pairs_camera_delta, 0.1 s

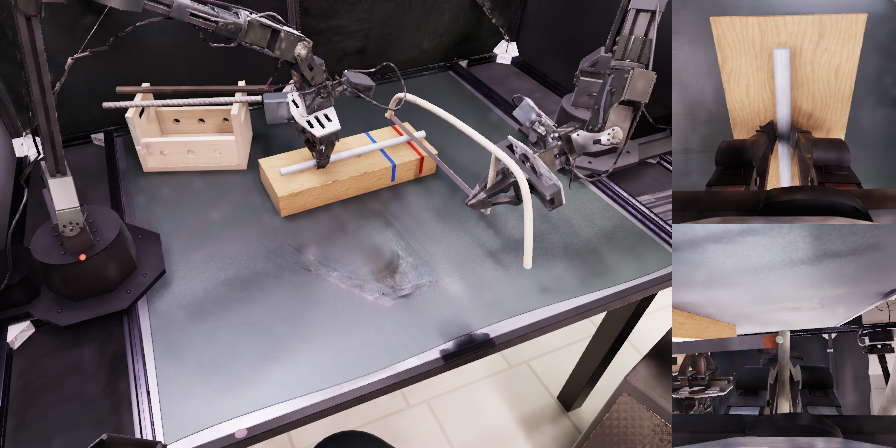R 215 -35 777, -89 45 7, 24 61 -75, 1. L -29 -118 911, 14 69 71, -38 -63 68, 13. Camera 596, -1 -73 -68

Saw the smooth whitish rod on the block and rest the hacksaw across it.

R: position x=-12 y=-17 z=+28 rotation rx=+1.6 ry=-0.7 rz=-0.6 grip=-1 | L: position x=+1 y=-2 z=+4 rotation rx=+0.1 ry=+0.0 rz=-0.8 grip=-13
